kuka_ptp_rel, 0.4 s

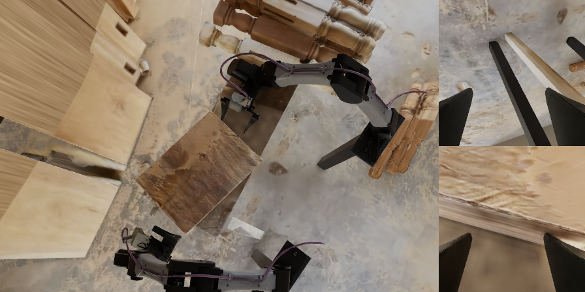R joints 20 134 99 -24 -68 -58, 426 -2 71, -14 93 -33, 99 14 0, 86. L joints 31 150 101 -51 19 24, 350 472 -115, 4 -37 -93, 15 -92 37, 87. Camera 271 290 1239, 12 -17 -98, -80 -60 0

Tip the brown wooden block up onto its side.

R: PTP_REL {A1 3.22, A2 3.61, A3 5.35, A4 3.36, A5 1.22, A6 5.03}
R: GRIP(87.0)
